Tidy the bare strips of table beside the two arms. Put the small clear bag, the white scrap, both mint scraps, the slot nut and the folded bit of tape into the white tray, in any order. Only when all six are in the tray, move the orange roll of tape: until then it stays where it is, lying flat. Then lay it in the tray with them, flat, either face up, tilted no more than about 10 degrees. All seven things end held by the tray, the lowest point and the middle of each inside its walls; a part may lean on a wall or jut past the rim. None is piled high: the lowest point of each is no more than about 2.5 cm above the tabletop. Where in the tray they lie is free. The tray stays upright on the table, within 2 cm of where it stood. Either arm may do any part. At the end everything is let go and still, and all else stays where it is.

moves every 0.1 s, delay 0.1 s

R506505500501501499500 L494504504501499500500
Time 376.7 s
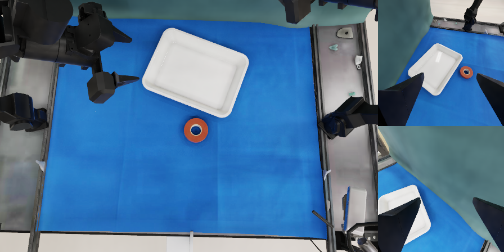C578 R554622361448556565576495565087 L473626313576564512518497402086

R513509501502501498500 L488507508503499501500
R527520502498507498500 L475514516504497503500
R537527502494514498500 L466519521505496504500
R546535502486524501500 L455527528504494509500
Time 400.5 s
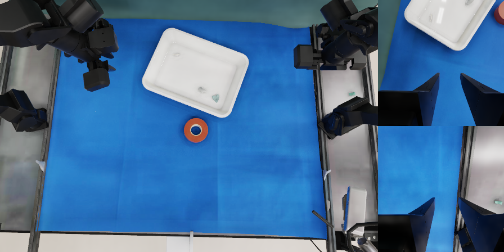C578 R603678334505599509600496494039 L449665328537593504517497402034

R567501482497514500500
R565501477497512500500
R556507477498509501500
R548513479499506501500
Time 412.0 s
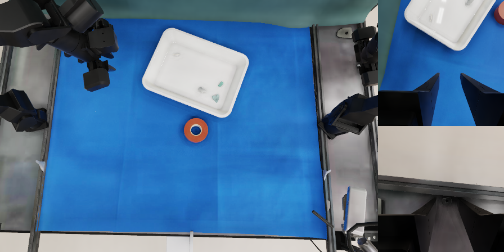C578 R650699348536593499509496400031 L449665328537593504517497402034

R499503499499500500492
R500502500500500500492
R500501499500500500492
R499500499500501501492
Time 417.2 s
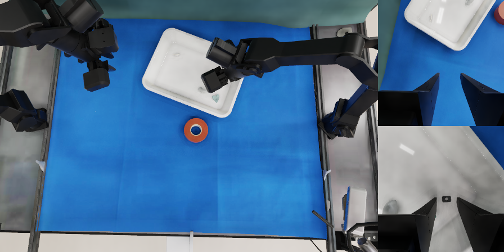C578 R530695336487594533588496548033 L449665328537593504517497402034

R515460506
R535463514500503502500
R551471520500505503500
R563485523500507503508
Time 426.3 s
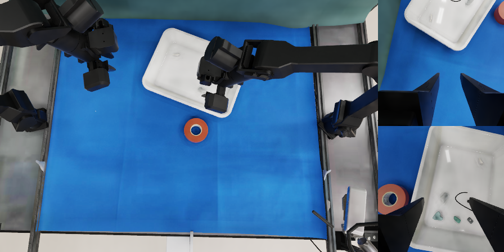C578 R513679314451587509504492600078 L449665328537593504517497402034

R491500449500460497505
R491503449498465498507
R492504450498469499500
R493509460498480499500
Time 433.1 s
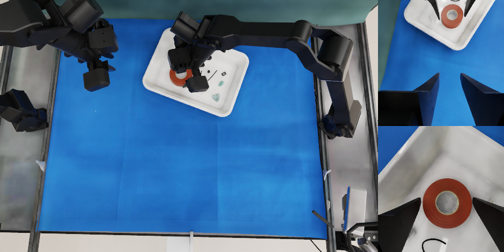C578 R496696332454588489472497596086 L449665328537593504517497402034

R503473499
R506462497
R522456492
R537456487
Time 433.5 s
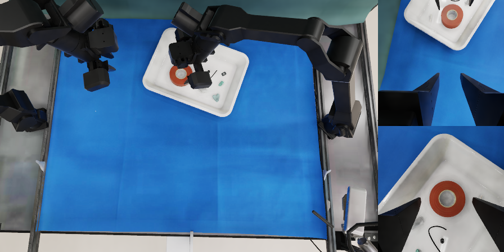C578 R500682331454588489472497596086 L449665328537593504517497402034

R550467483
R554475481
R551484482
R545487484
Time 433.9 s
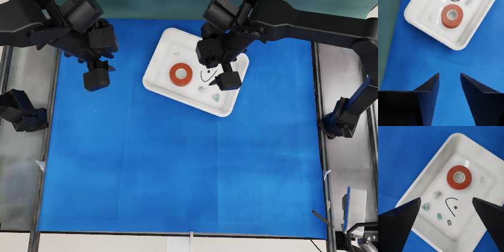C578 R520670324453588489473497596086 L449665328537593504517497402034

R536491487
R529492490
R520494493
R513497495
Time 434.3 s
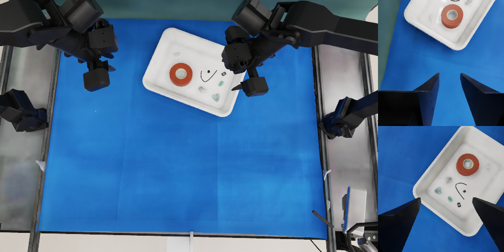C578 R532666319453588489473497596086 L449665328537593504517497402034

R506499498
R502499500
hold
hold
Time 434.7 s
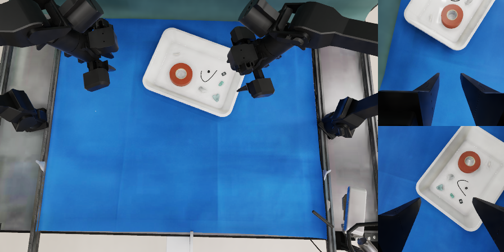C578 R533666319453588489473497596086 L449665328537593504517497402034

hold
hold
hold
hold
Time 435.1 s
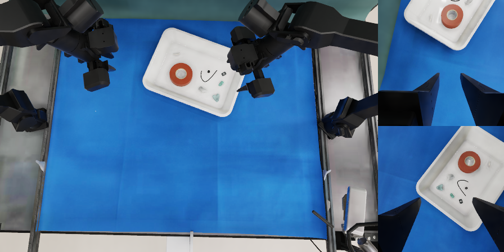C578 R533666319453588489473497596086 L449665328537593504517497402034

hold
hold
hold
hold
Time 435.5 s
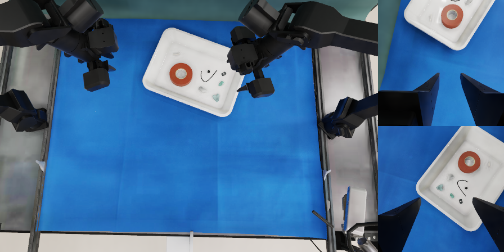C578 R533666319453588489473497596086 L449665328537593504517497402034

hold
hold
hold
hold
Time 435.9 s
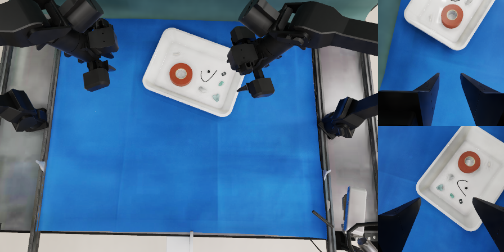C578 R533666319453588489473497596086 L449665328537593504517497402034

done
